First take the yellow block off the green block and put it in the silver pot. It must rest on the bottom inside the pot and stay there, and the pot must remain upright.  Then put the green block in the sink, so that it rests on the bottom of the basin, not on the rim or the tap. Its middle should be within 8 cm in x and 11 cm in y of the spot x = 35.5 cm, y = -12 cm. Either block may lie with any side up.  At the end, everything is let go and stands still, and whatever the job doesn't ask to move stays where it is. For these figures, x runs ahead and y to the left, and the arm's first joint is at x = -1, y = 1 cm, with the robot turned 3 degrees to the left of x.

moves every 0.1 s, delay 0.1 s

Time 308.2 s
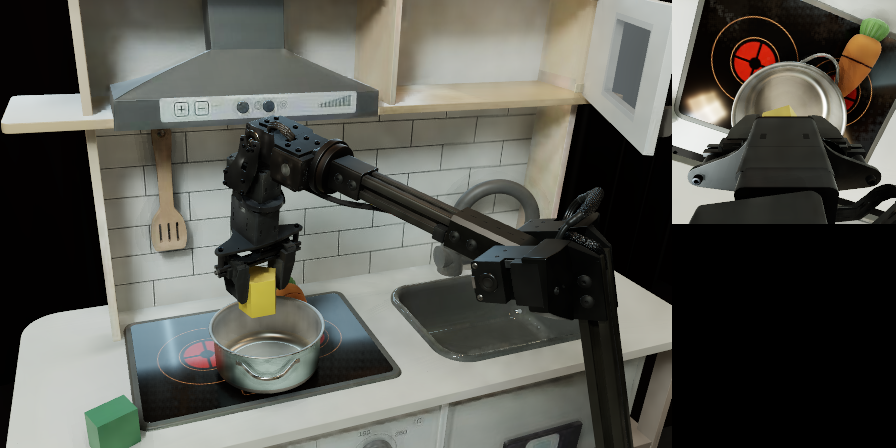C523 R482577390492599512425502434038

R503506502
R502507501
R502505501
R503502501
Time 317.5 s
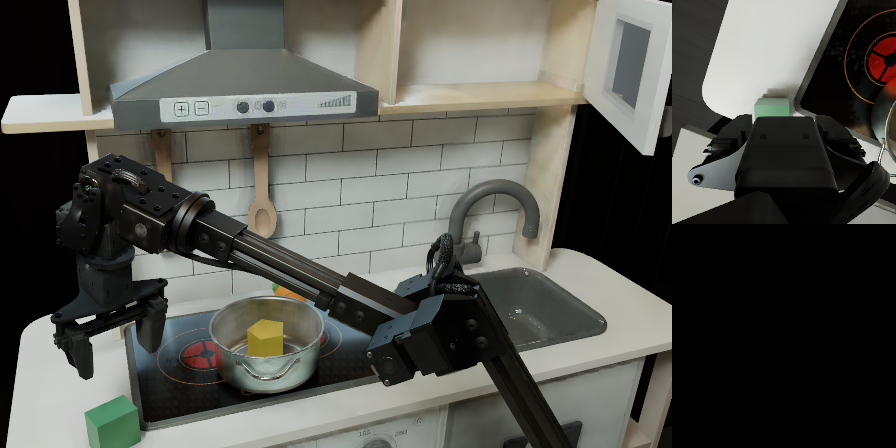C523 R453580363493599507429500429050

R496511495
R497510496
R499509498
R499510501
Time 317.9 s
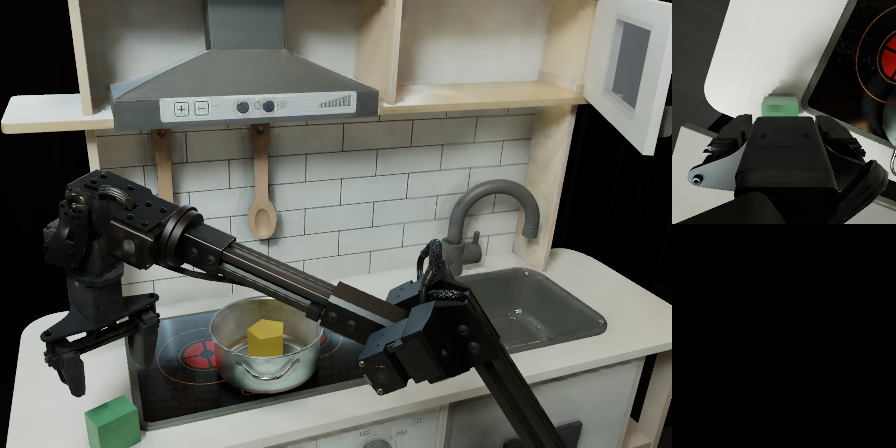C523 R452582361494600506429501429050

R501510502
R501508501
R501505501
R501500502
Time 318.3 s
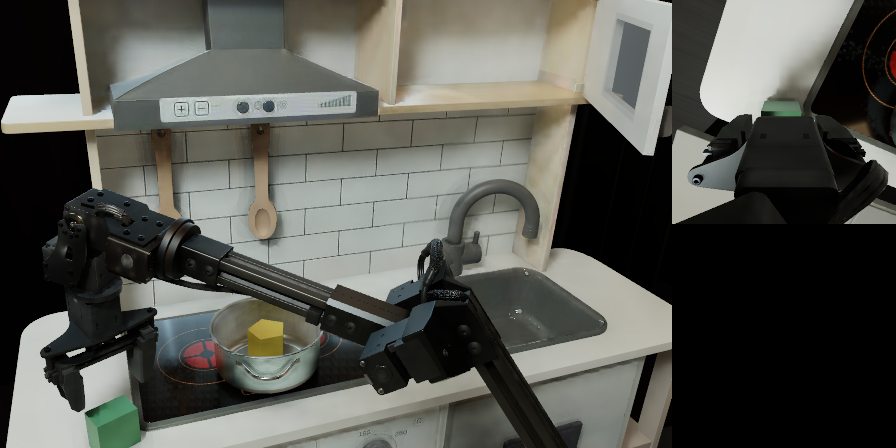C523 R452586361495600506430501429050

hold
hold
R500503501
R500505501
R500508501
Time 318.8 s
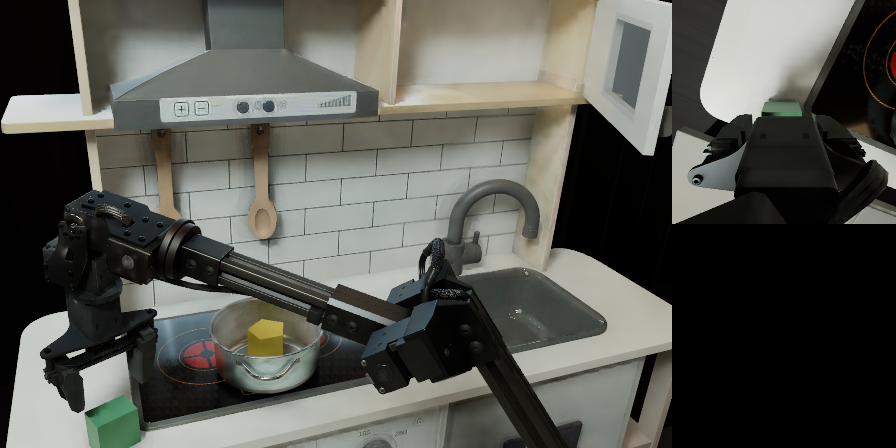C523 R452587361495600506430501429050

R500506501
R501506501
R501507501
R501507501
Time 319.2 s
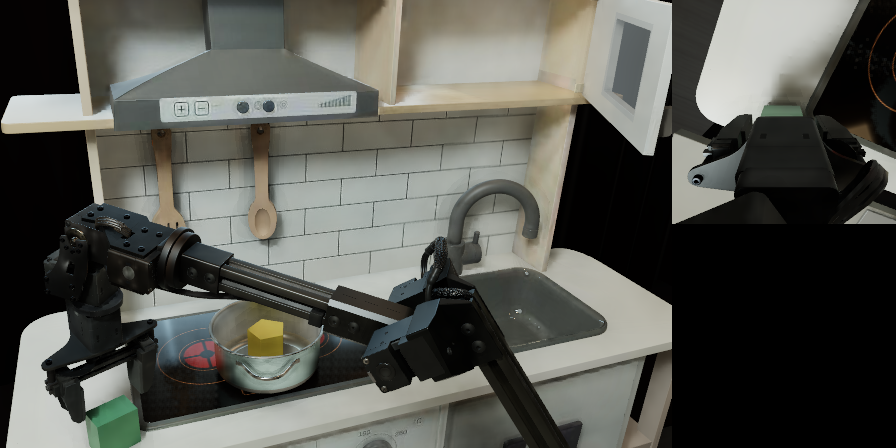C523 R451589361495600506430501429050

R501507501
R501508501
R501505501
R501506501
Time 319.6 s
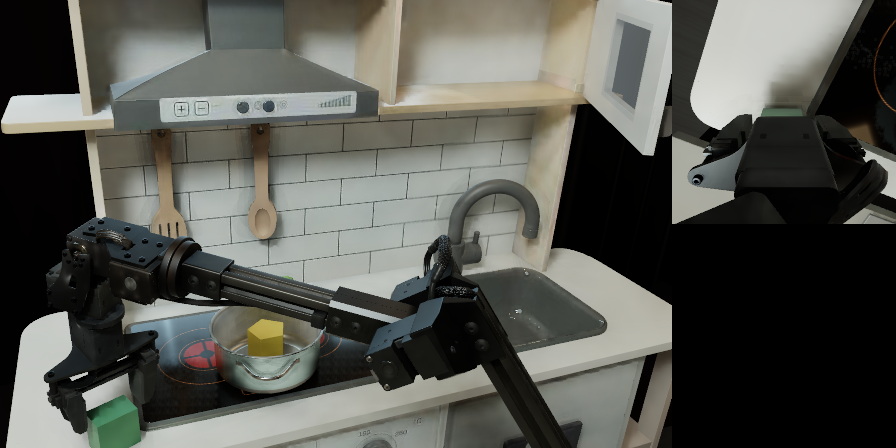C523 R451592361495600506430501429050

R501507501
R501507501
R501508501
R501508501
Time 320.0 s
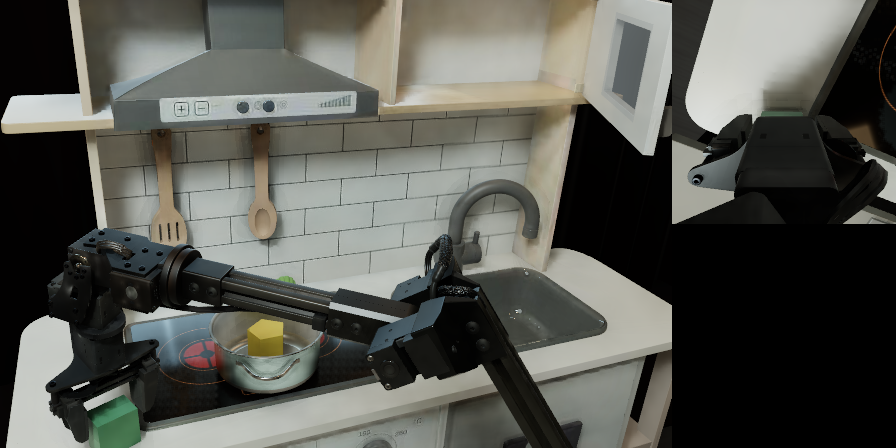C523 R451595361495600506430501429050

R501506501
R501503501
hold
hold
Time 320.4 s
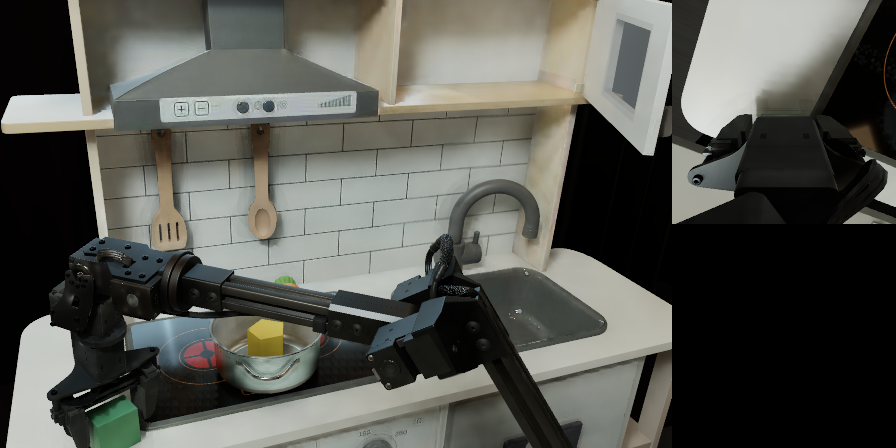C523 R451597361495600506430501429050

hold
hold
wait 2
R500500501500500500460
R500499500499499500460
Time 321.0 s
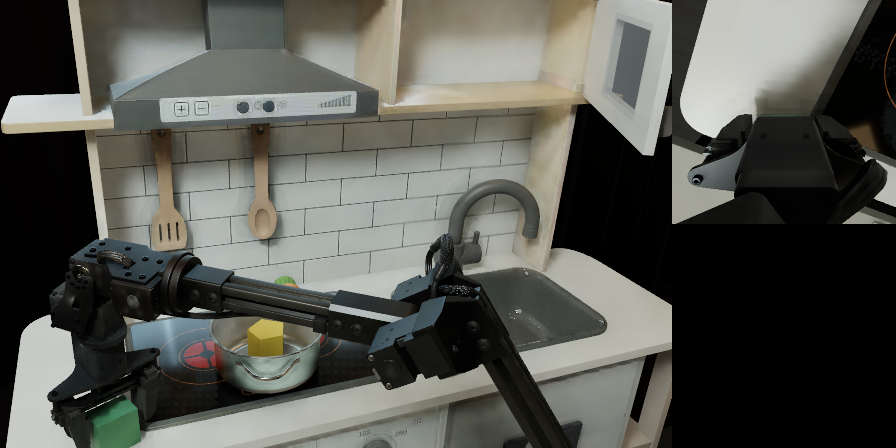C523 R451597361495600506430501429044

R500500500499500500463
R500500500500500500463
R500500500500499500463
R501489501
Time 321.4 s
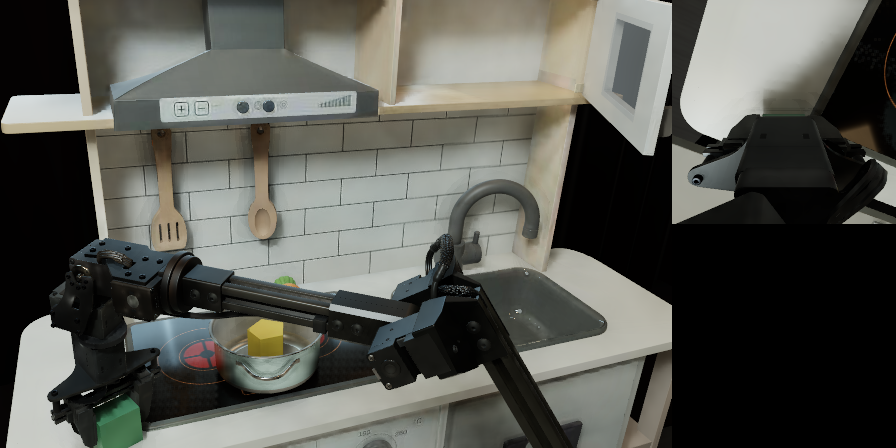C523 R451597361495600506430501429037

R501477501
R505468502
R507463504
R511463507500500501490
R513463510501500502490
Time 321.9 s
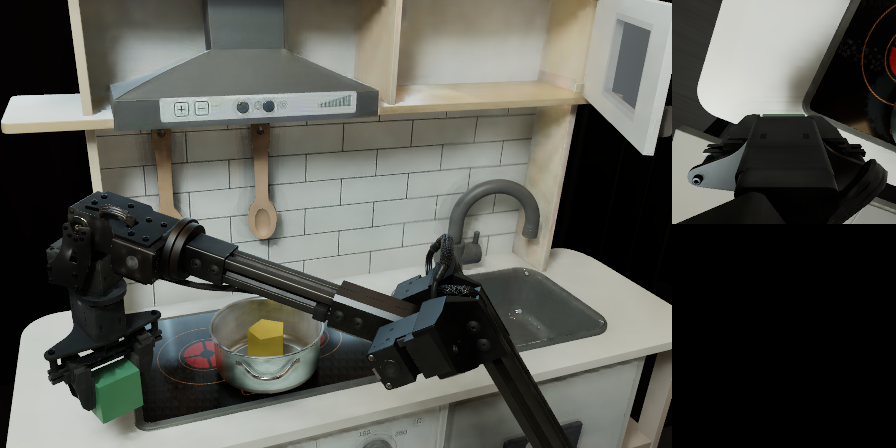C523 R453585361495600506429501429037

R510478508
R505491505
R503499502
R503499501
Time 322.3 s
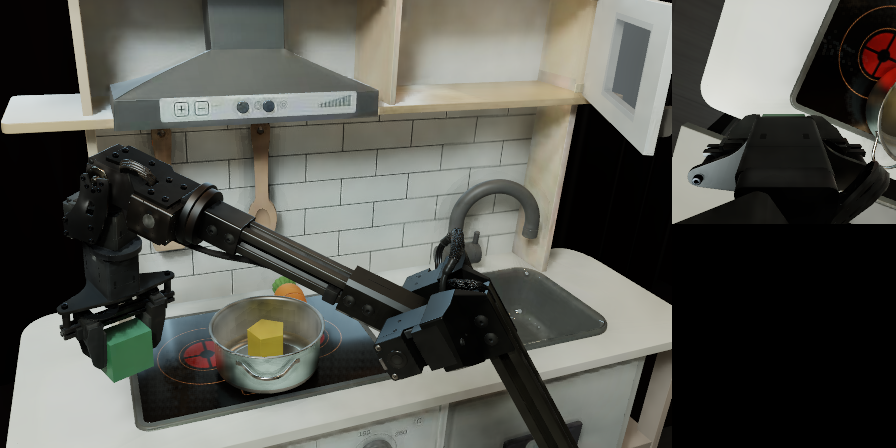C523 R455577363492599507428500430037

R503499501
R503499501
R502500501
R503499501
R502500501
hold
R502499501
R502499501
R502499501
R502499501
hold
R502500502
R502500502
R502499502
R502499501
R501499501
R502499502
R502500502
hold
R502499501
R501499501
R513498509500505500490
R525500517500512499490
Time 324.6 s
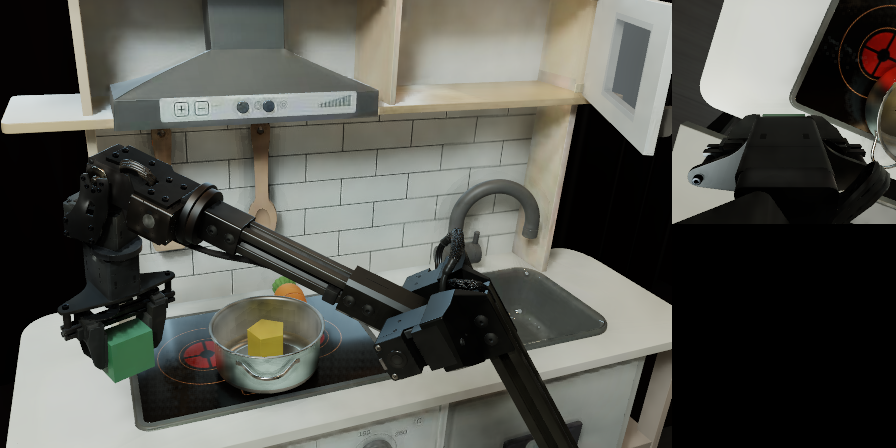C523 R456577363494600507429500430037

R532496522500514500490
R533495523500512502490
R533496523501511502490
R520495515501508501490
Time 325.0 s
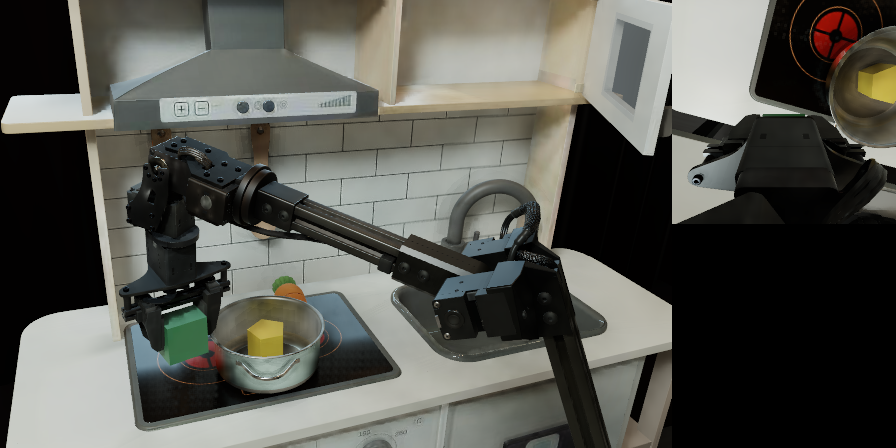C523 R468577371495600507420500441037

R520496515500508501490
R526499517500509501490
R532499523500511501490
R520496516501508501490
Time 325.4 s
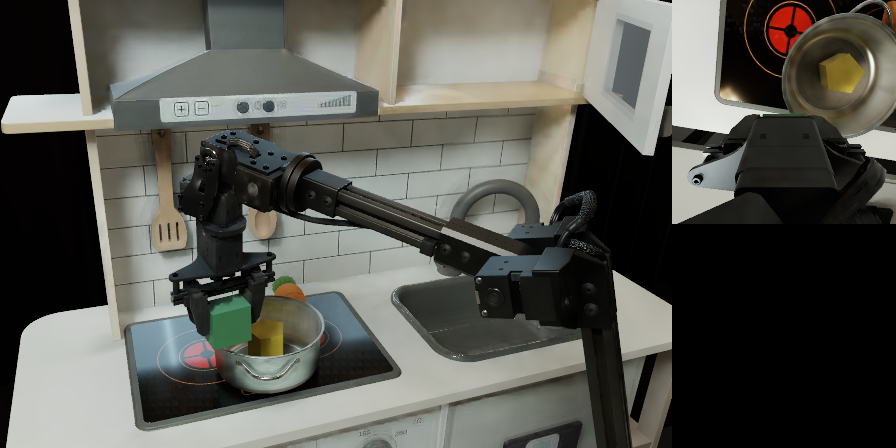C523 R477577377496600507414500450037

R520498515501507501490
R526501517500509500490
R532500522500511500490
R521499517501508501490
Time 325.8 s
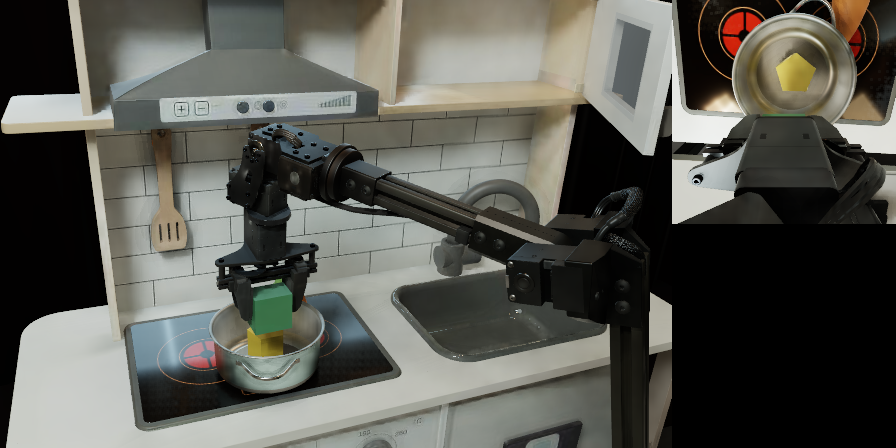C523 R486577383497600507409500460037

R520500515501507501490
R526501517500508500490
R533502521500511500490
R522500516501507501490
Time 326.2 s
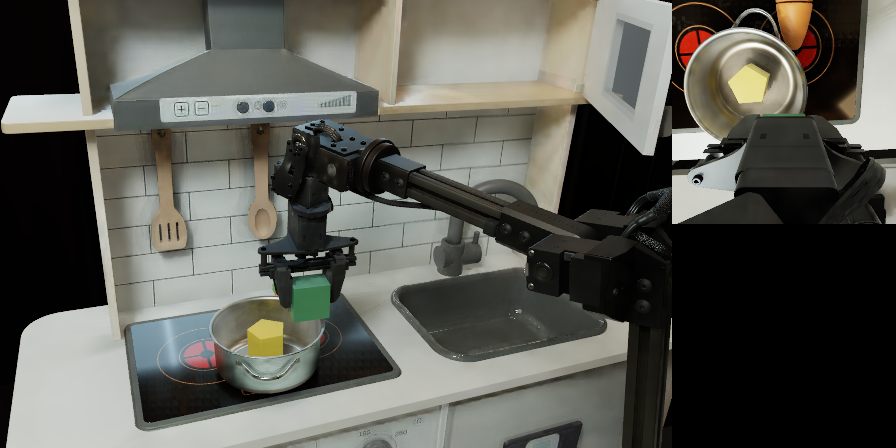C523 R496577389498600507404500471037

R521501515501507501490
R526503518501508500490
R533503521500510500490
R521502514500507500490
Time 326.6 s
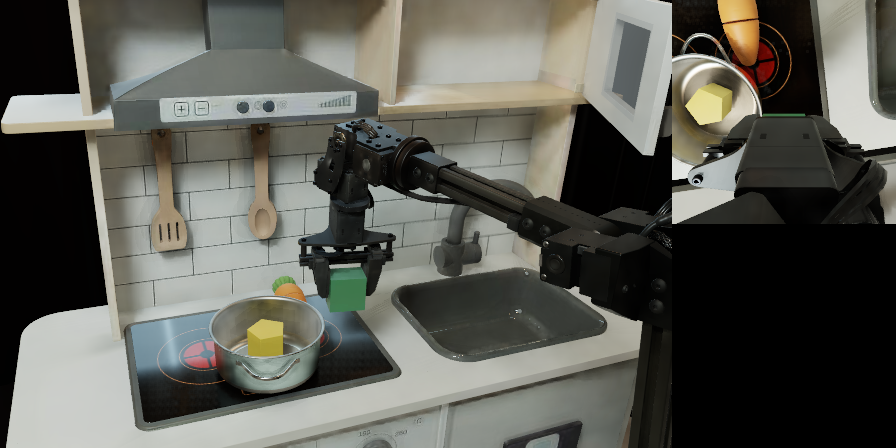C523 R505578395499600508402500482037

R521502515501507500490
R526503518501508500490
R533503521500510500490
R522502514500507501490
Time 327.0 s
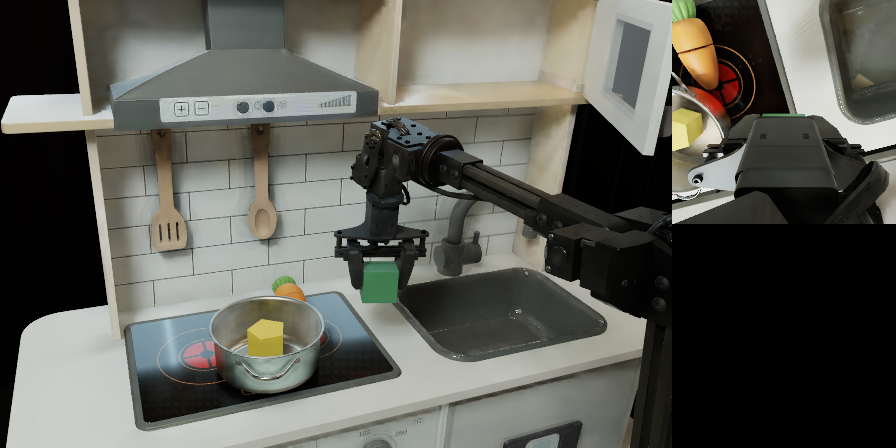C523 R514579401500600508400500493037

R522503514500507500490
R527504518500508500490
R533506522500510500490
R522505515500507500490
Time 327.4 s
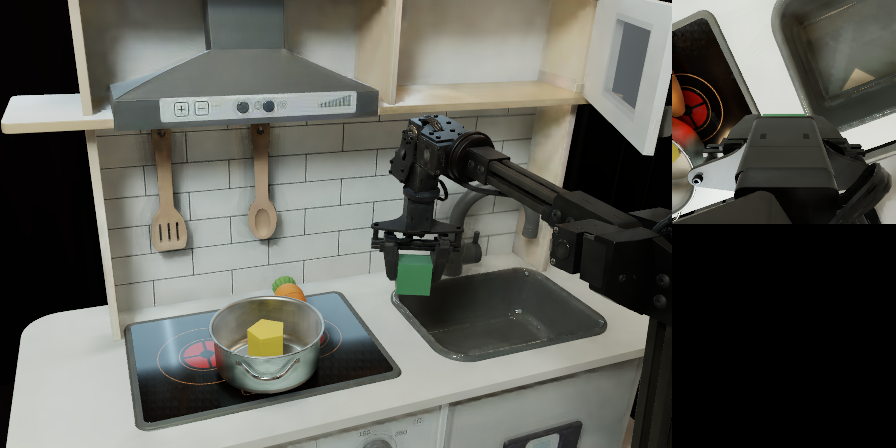C523 R525580407501600508400501504037

R520506515500506500490
R526506519500508500490
R533506523500510500490
R522505515500506500490
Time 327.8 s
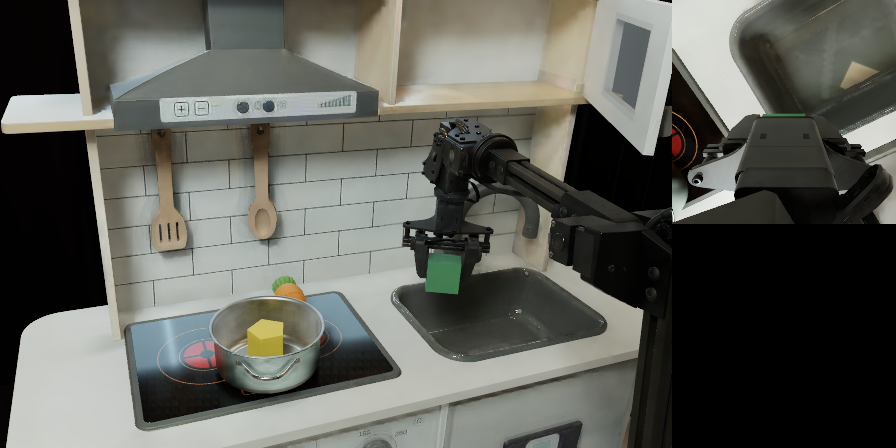C523 R534582413502600507401501514037

R519511513499507500490
R522517517500508500490
R528522520500510500490
R523529515499512500490
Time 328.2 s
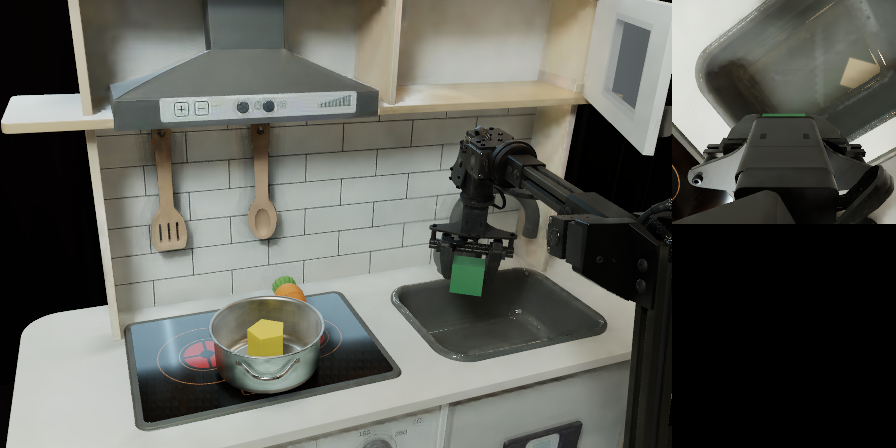C523 R542586418503600507403501524037

R516534511499512500490
R511530507499510500490
R507531503498506499490
R504530502499503499490
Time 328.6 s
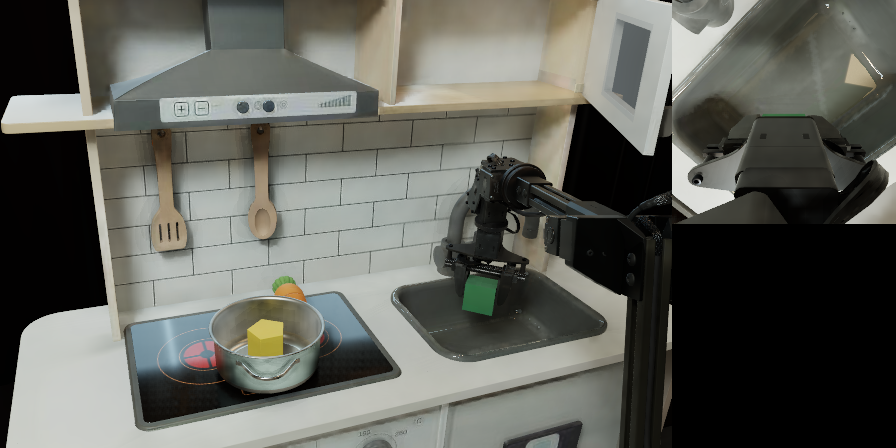C523 R547596423503600508407500536037

R502526501
R502523500
R502518500
R502516500
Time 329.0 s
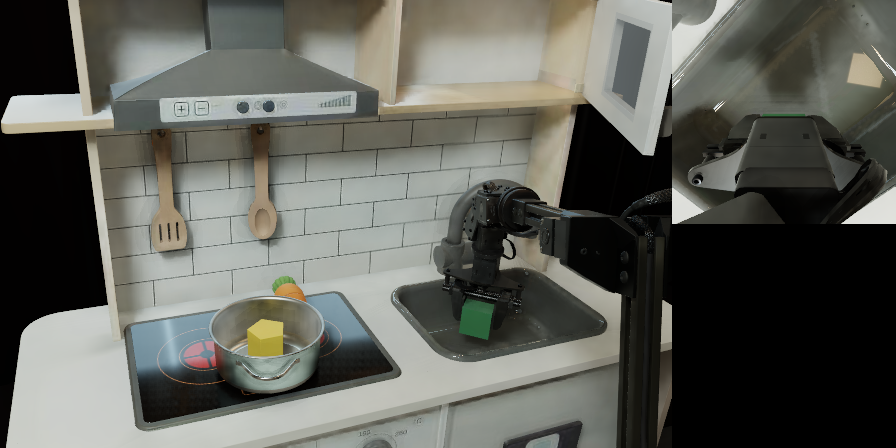C523 R547604423503600508407500537037

R502513501
R502511500
R502510500
R502511501
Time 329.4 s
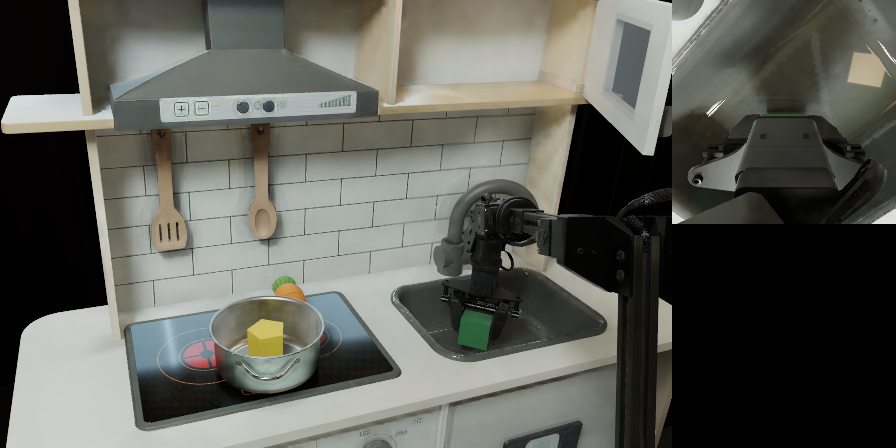C523 R547608423503600508407500537037

R500511501
R500510500
R500507500
R500505500
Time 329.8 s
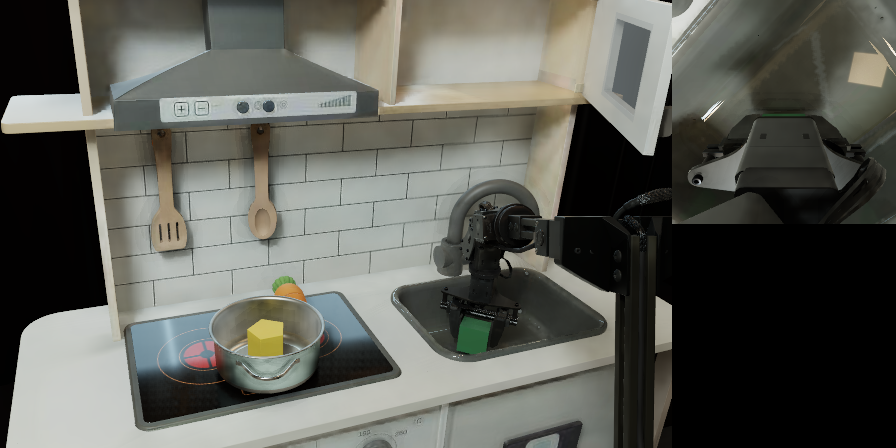C523 R547611423503600508407500537037

R500504500
R500504501
R500504500
R500504500
R500503501
R500503501
R500503501
R500503501
R500503501
R501503501
R501503501
R500503501
R500503501
R500503500
R500503501
R500503501
R500503501
R500503500
R500503501
R500503501
R500503501
R500503501
R500503501
R500503500500500500515
R500503501500500500515
R500502501500500500512
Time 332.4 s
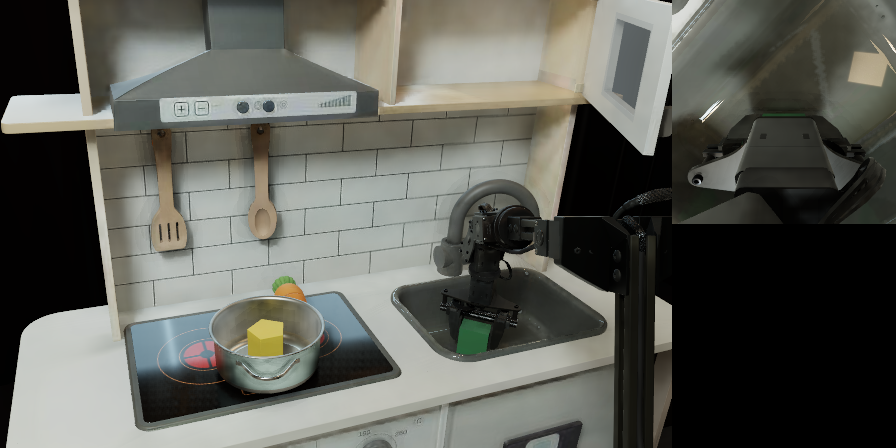C523 R547611423503600508407500538043

R501503500
R501503501
R500503501
R501502501
R500483500
R500464500
R501451494
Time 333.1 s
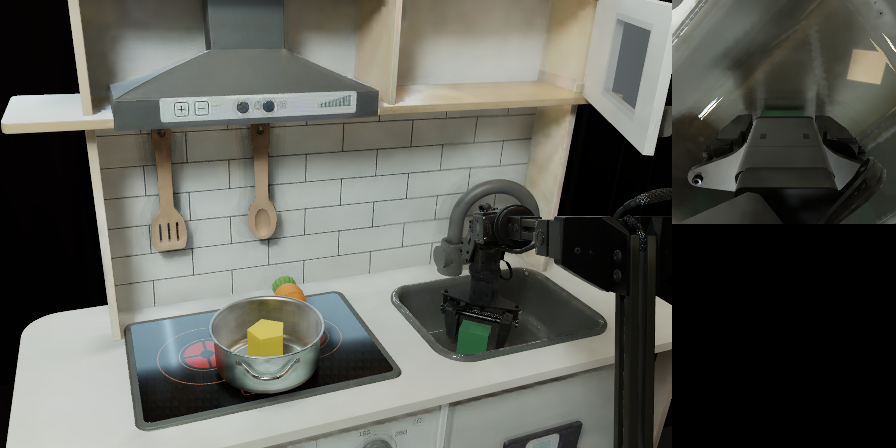C523 R547609422503600506407501538050

R500442491
R501445484
R501448481
R501469488
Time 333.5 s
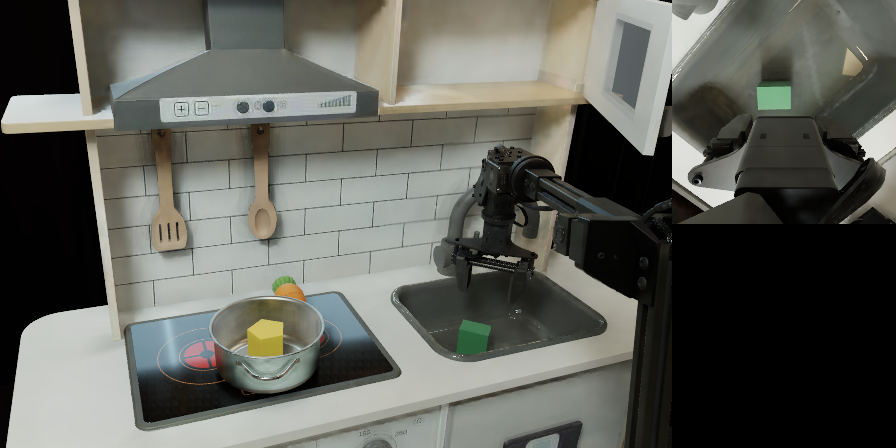C523 R548588418504600505408501539050

R499488496
R500498499
hold
hold
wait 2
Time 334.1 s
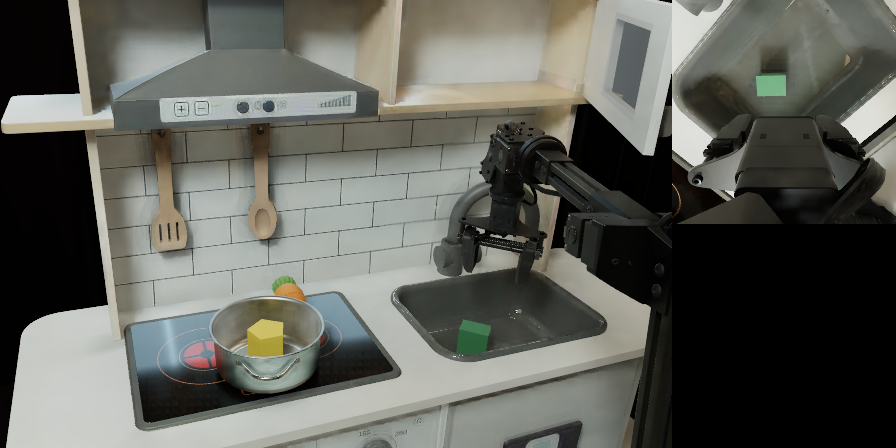C523 R549583416503600508408500539050

hold
hold
hold
hold
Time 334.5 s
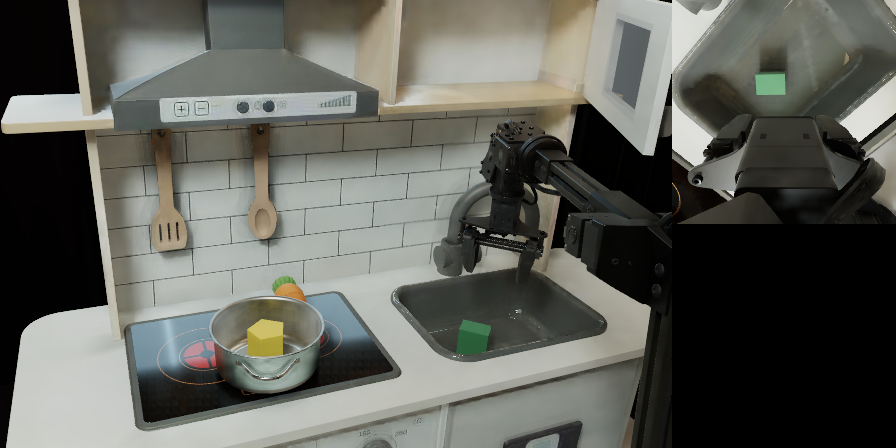C523 R549582416503600507408500539050

hold
hold
hold
hold
